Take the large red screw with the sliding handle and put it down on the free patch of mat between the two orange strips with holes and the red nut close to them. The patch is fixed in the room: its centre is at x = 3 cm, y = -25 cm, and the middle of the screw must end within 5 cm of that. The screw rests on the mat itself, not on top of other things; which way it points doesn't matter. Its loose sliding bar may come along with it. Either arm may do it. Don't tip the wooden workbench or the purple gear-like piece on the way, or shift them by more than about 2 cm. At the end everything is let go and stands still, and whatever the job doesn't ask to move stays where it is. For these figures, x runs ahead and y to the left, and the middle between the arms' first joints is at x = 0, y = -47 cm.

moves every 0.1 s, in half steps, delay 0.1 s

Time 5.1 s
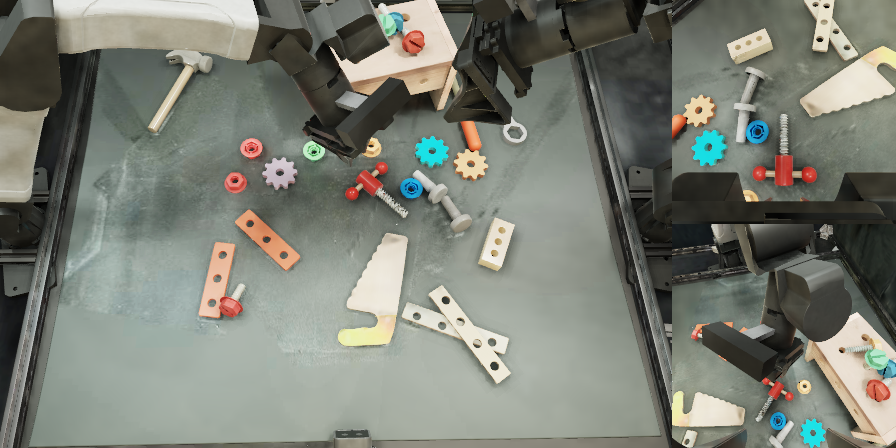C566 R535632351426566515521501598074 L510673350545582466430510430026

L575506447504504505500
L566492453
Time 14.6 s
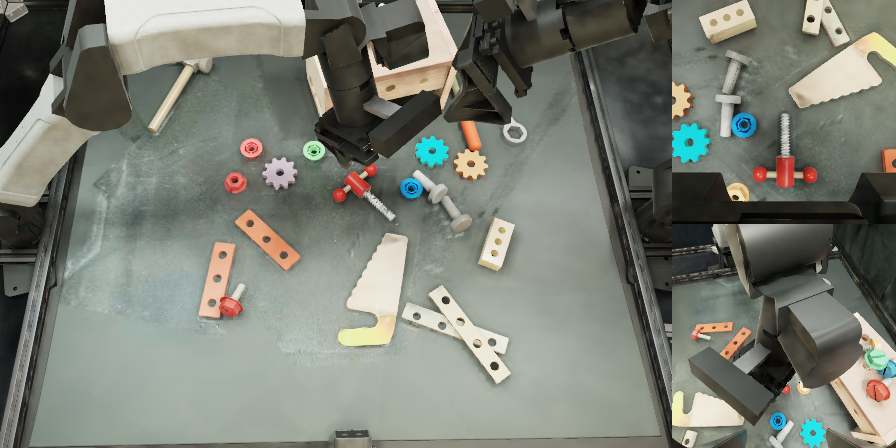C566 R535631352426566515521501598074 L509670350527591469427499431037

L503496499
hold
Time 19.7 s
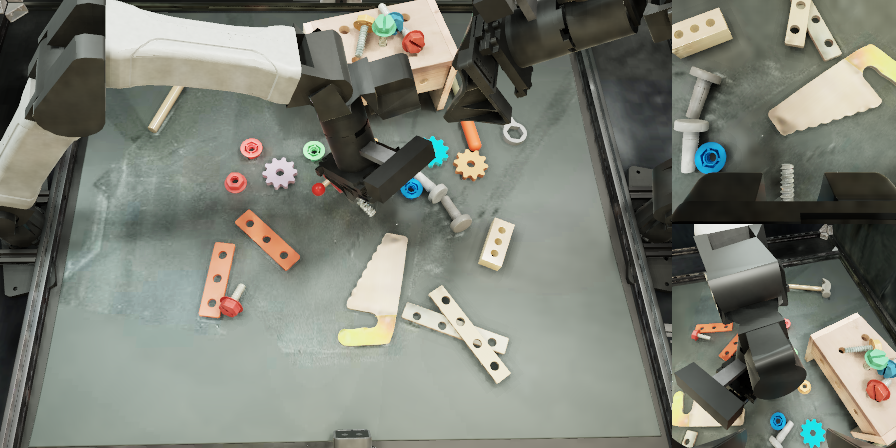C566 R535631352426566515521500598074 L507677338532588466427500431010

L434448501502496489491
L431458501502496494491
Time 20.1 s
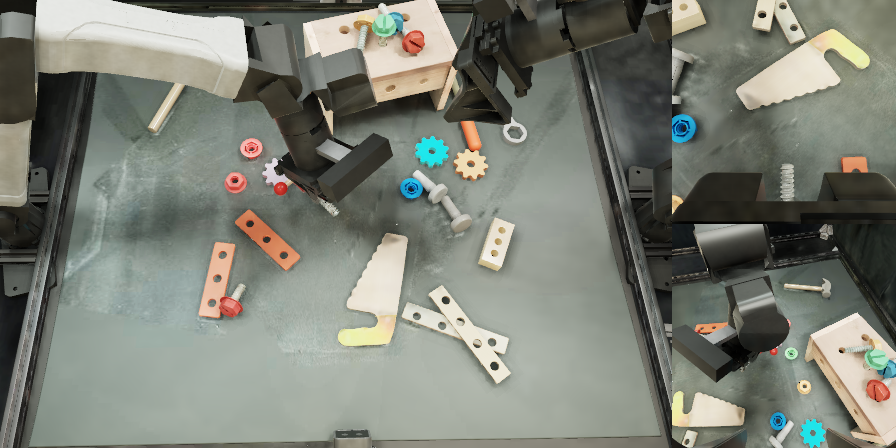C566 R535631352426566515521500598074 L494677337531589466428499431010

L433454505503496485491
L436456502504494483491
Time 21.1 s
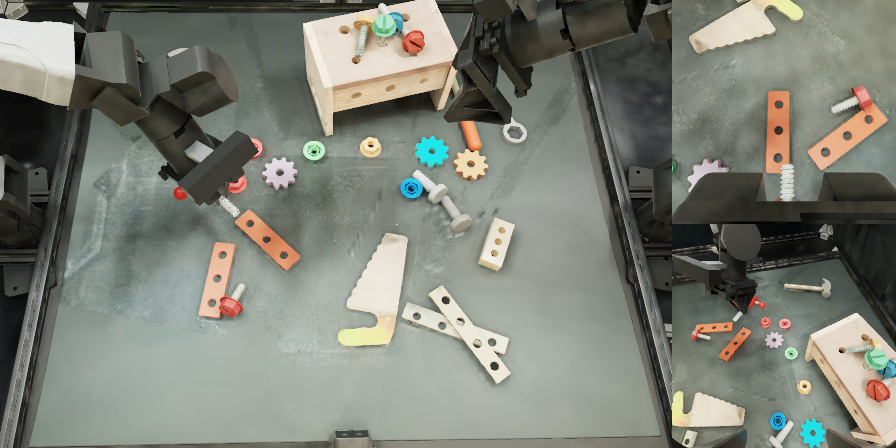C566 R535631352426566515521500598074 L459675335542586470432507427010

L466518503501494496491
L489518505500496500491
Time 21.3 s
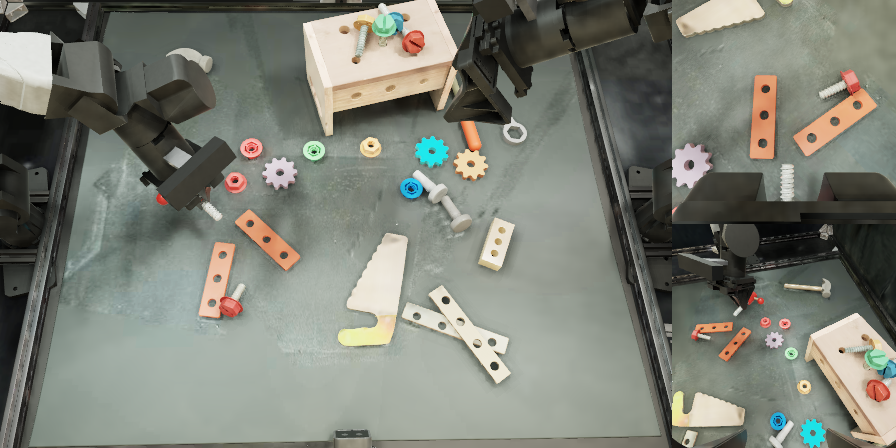C566 R535631352426566515521500598074 L453679335541586470433507426010

L503518507501496503491
L505516506
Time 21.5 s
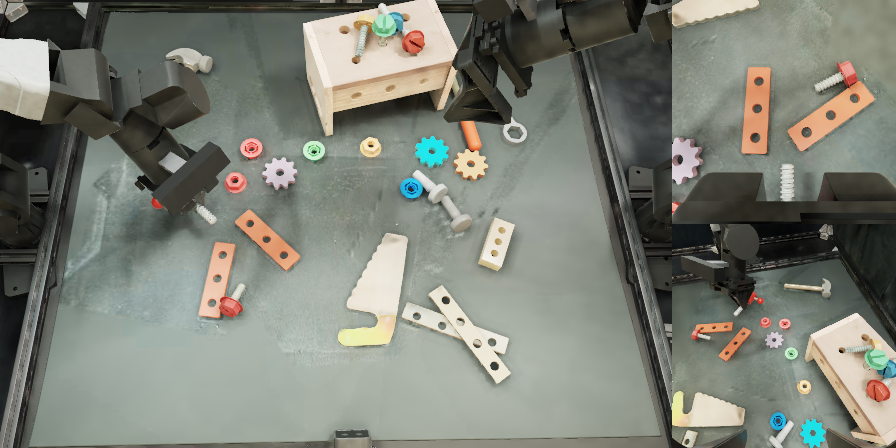C566 R535631352426566515521500598074 L453681335540586470433505426010

L505516506499496504491
L507512507499496504491
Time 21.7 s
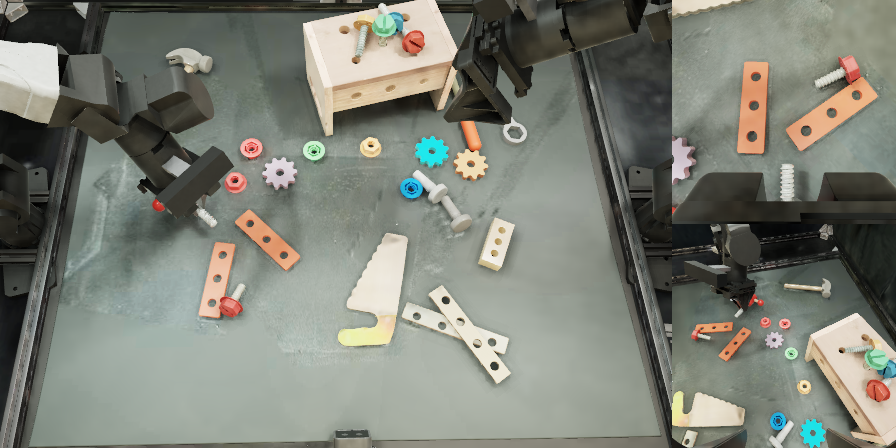C566 R535631352426566515521500598074 L452683334538587470433504426010

L512510508499498504491
L513504509
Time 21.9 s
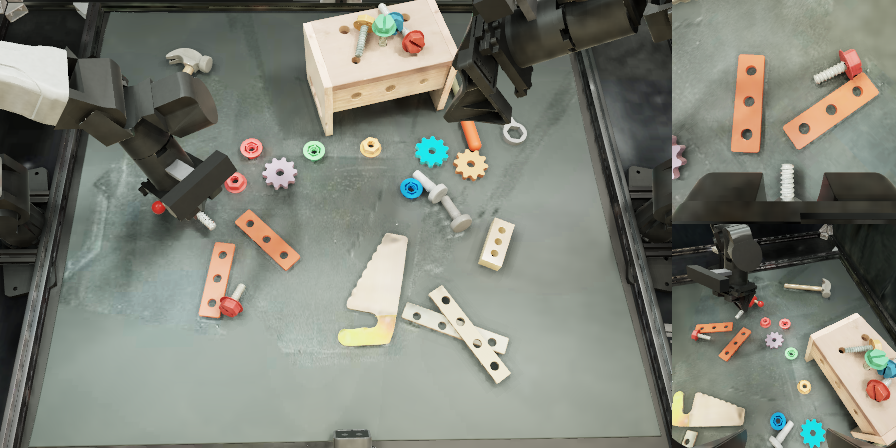C566 R535631352426566515521500598074 L451685334535588469433501426010

L515500510501498498491
L518500510501498498491
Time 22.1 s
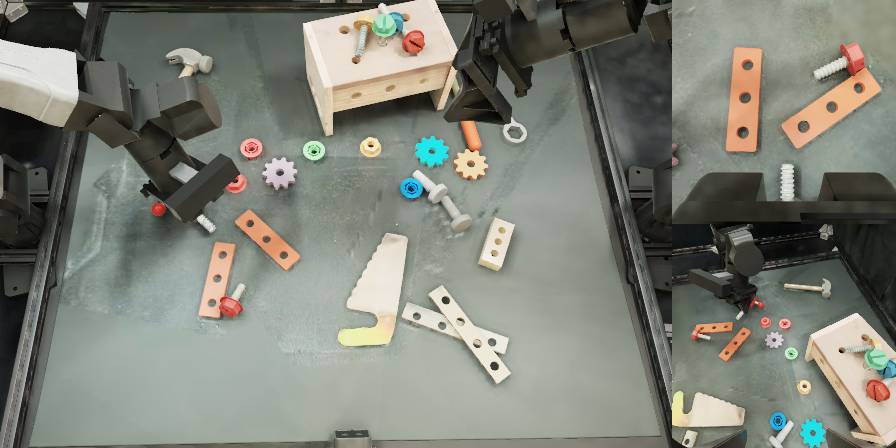C566 R535631352426566515521500598074 L451686334534589469433499426010

L516500509
L516498509501498498491
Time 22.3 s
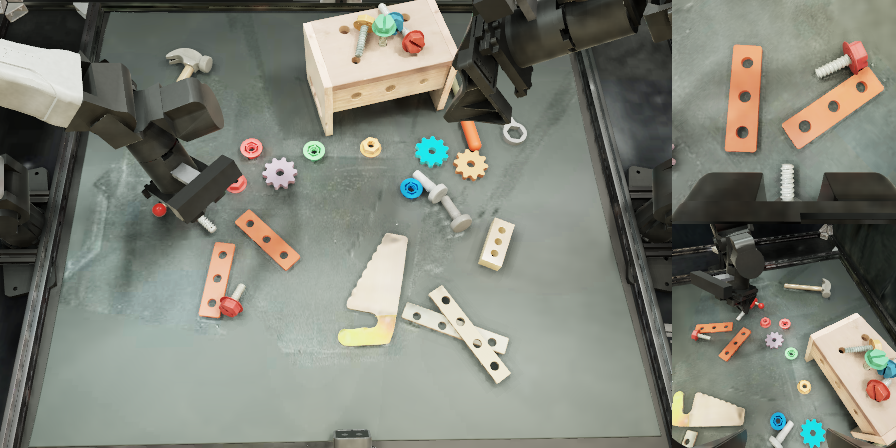C566 R535631352426566515521500598074 L451687334533589468433498425010

L516496509
L516496509
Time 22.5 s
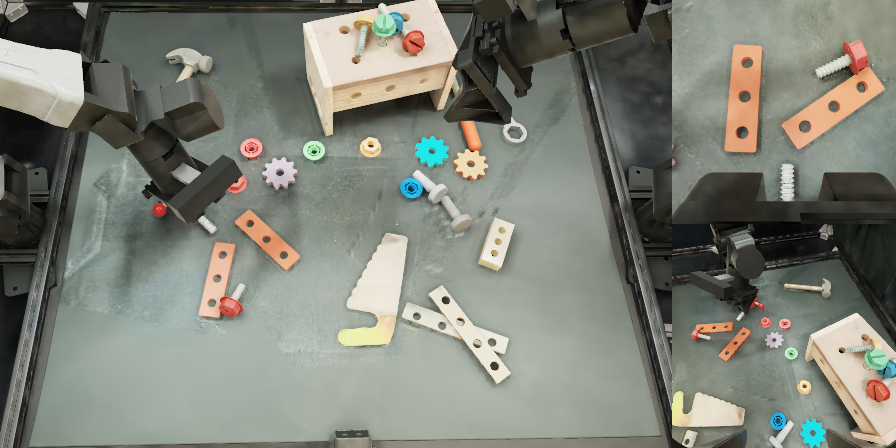C566 R535631352426566515521500598074 L451687334533589468433498425010

L516496509
L516496509
L516496509
L516496509
L516496509
L516496509
L516496509502498497527
L516494509501498498527
L518484510503498492524
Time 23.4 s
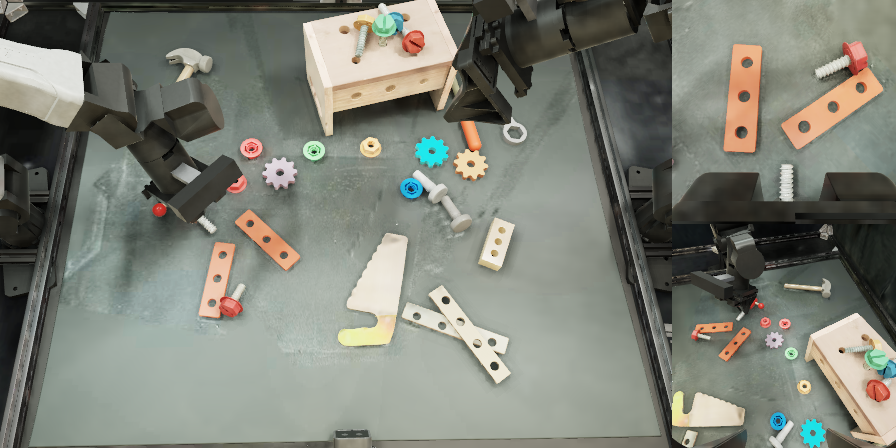C566 R535631352426566515521500598074 L449687332531588465434493425032

L529474522512500482500
L531452526516500470511
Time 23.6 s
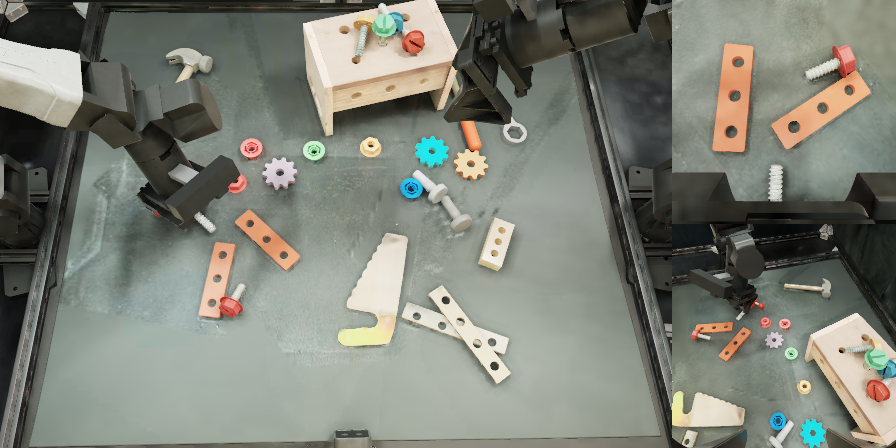C566 R535631352426566515521500598074 L450687332533588465435494425034

L523432526519498462510
L513420523517496458519
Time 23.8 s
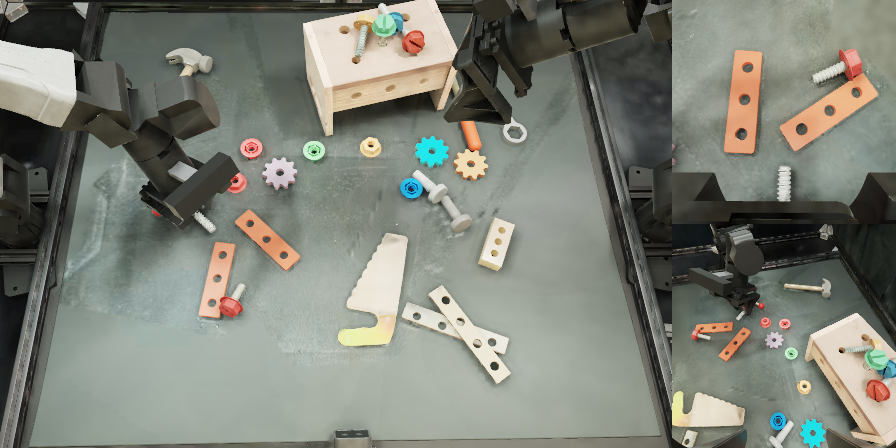C566 R535631352426566515521500598074 L451683334539586468435502424046

L510420524517496458515
L503426527517492461521
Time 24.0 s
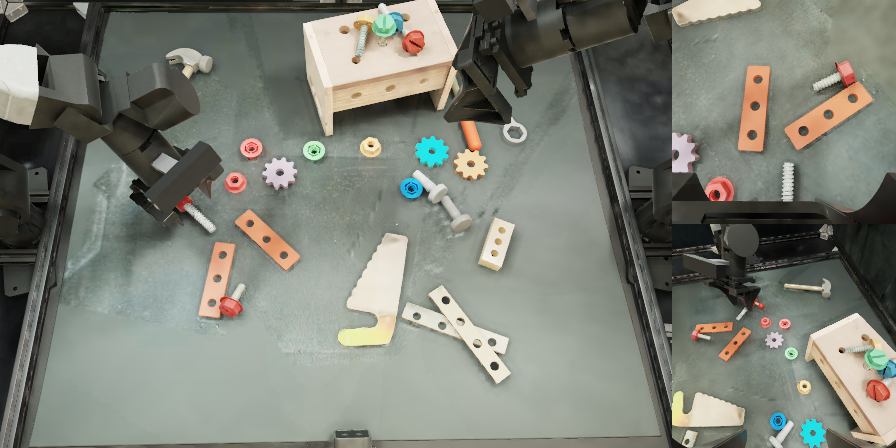C566 R535631352426566515521500598074 L451678335549582471437511424062

L500428529517492461512
L501448523514494473507
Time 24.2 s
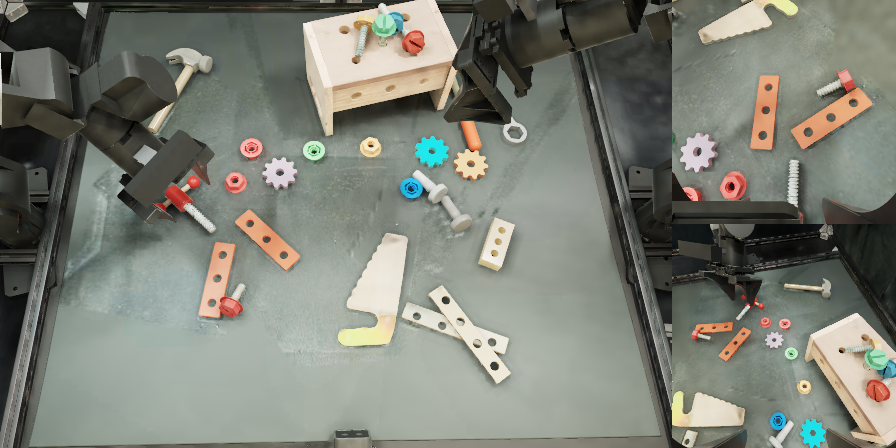C566 R535631352426566515521500598074 L450673336557578475439519423076

L505466518511496484500
L505482513508498491500
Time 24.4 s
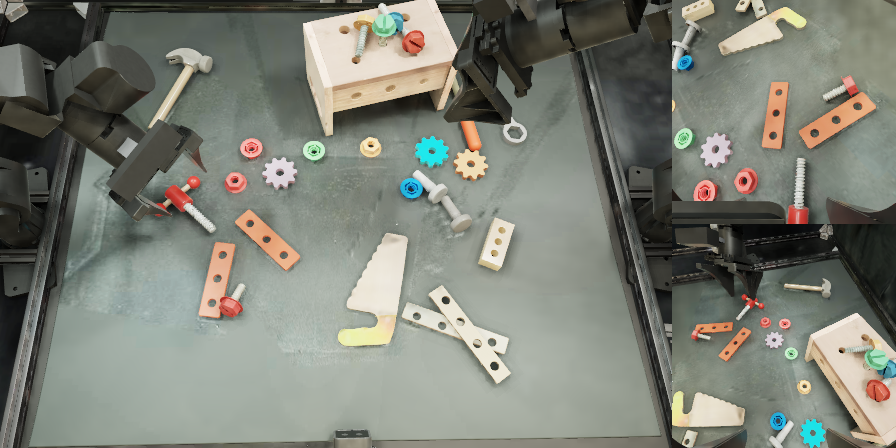C566 R535631352426566515521500598074 L450671336561576476441523422075

L505484513507498493500
L508482513507498493500
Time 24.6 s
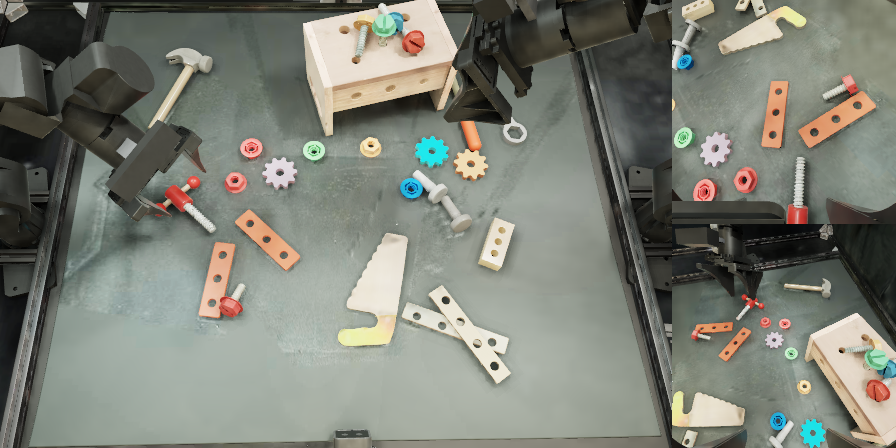C566 R535631352426566515521500598074 L450672336560576476441523422075

L510480514507498493500
L509480511507498493500
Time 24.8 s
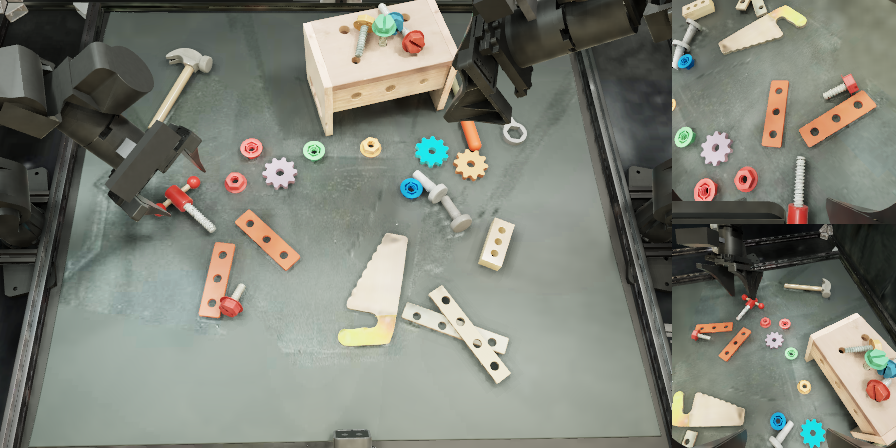C566 R535631352426566515521500598074 L450671337561576477442524422075

L509482508505500493500
L508484506503500495500
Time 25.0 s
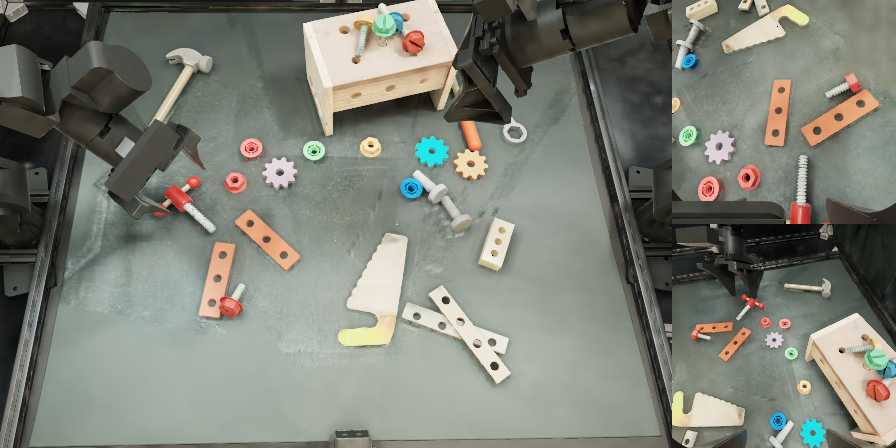C566 R535631352426566515521500598074 L450671337562576479442525423075

L509488504
L508488503
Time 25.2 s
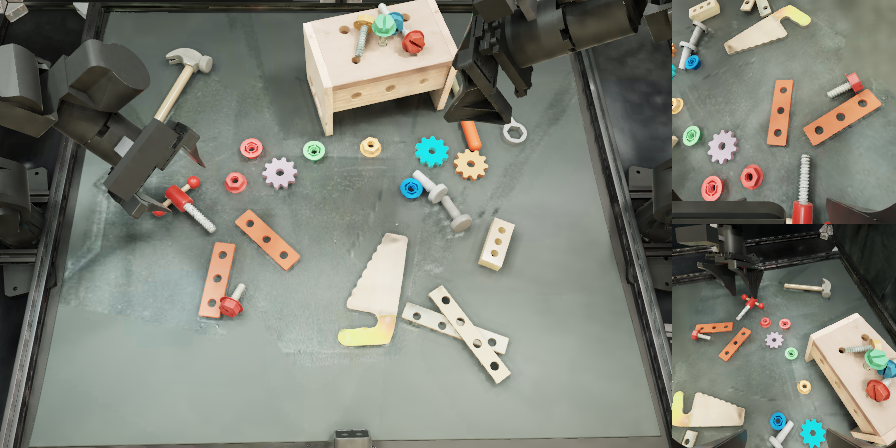C566 R535631352426566515521500598074 L450670338562576479442526423075

L507490500
L504494501
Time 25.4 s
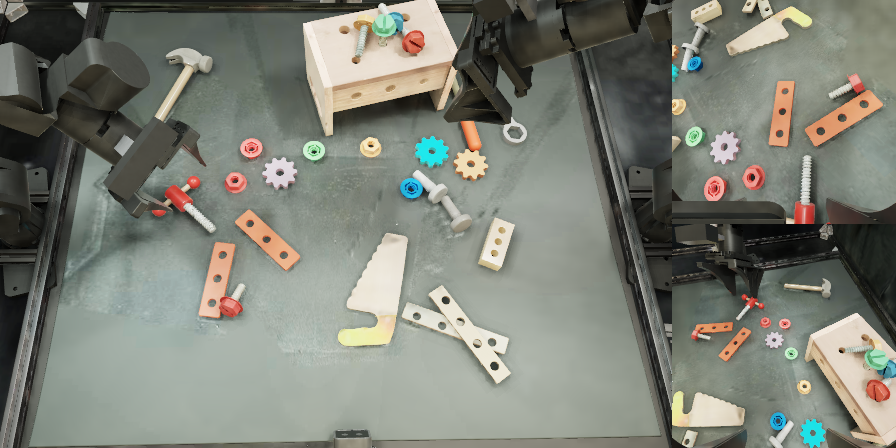C566 R535631352426566515521500598074 L451669338563575479442527423075

hold
hold
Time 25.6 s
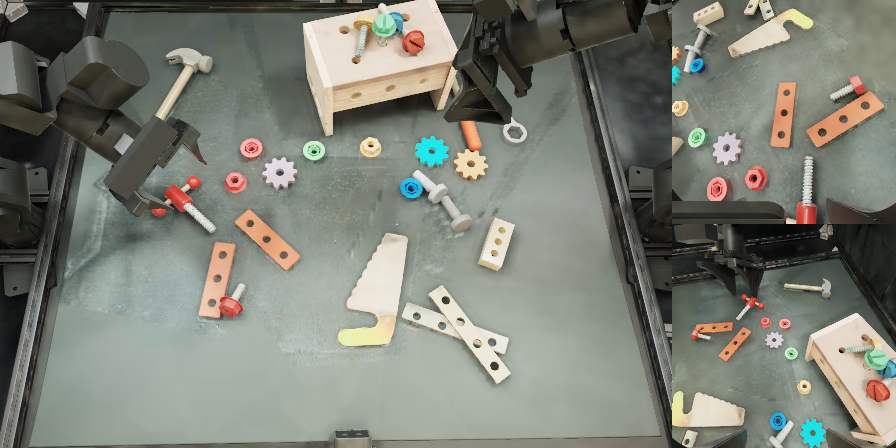C566 R535631352426566515521500598074 L451669338563575479442527423075

hold
hold
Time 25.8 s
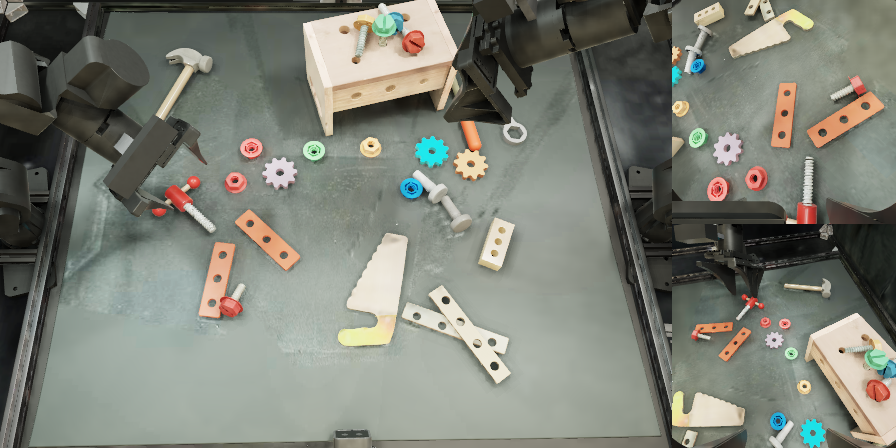C566 R535631352426566515521500598074 L451669338563575480443527423075

hold
hold
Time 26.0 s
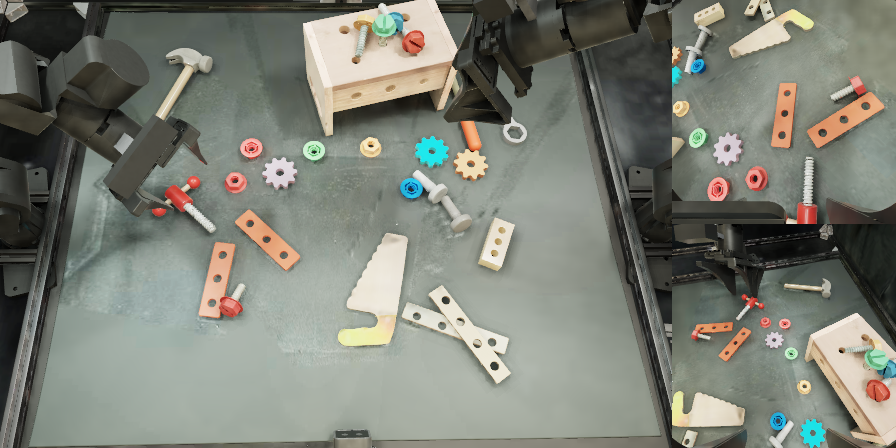C566 R535631352426566515521500598074 L451669338563575480443527423075

hold
hold
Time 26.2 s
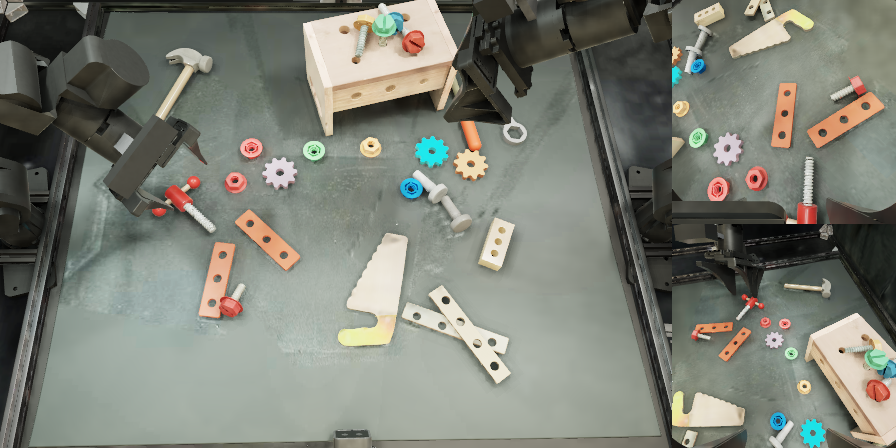C566 R535631352426566515521500598074 L451669338563575480443527423075

hold
hold
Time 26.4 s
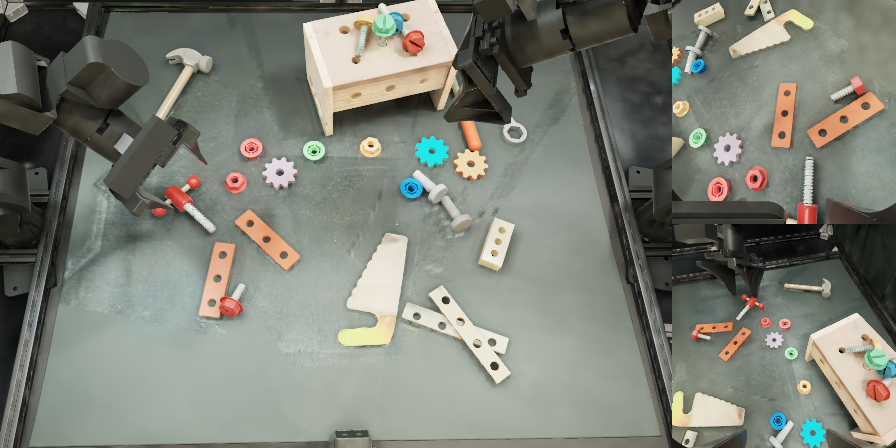C566 R535631352426566515521500598074 L451669338563575480443527423075

hold
hold
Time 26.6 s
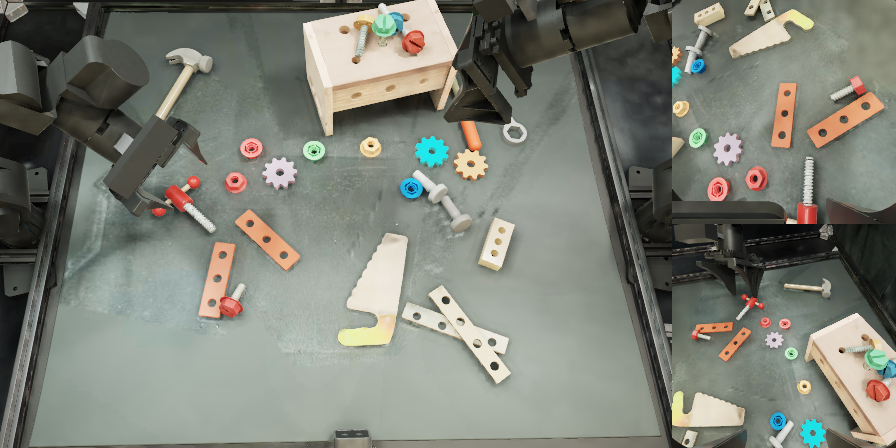C566 R535631352426566515521500598074 L451669338563575480443527423075

done
